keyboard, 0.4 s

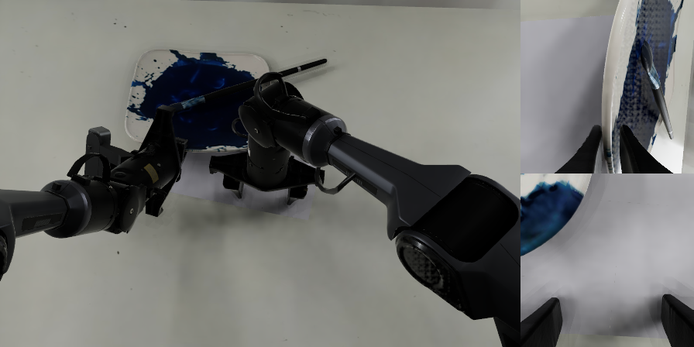R 8 708 352, -2 100 2, 99 3 -14, 70. L -127 670 409, 24 63 74, 19 -78 60, 11. Camera 723, 0 88 48, 100 0 0

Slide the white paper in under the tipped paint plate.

R> a7 w8 q2 x1 L> x8
